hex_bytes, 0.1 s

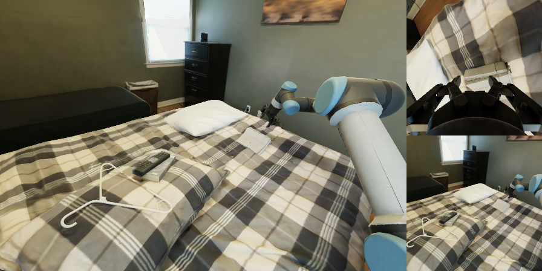R 444 483 1040, -17 92 35, 37 38 -85, 72. Camera 685, 2 51 86, 100 -5 0

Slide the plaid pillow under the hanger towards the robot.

73287185D7DC76572D271
